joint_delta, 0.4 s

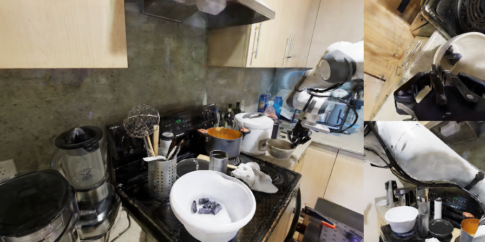R joints -23 34 -38 -108 43 127 -32, 365 -504 90, 15 10 -98, 80 57 18, 6. Camera 192 677 548, 64 -71 -31, -74 -68 3

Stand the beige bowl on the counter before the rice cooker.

R434604550594547493465494
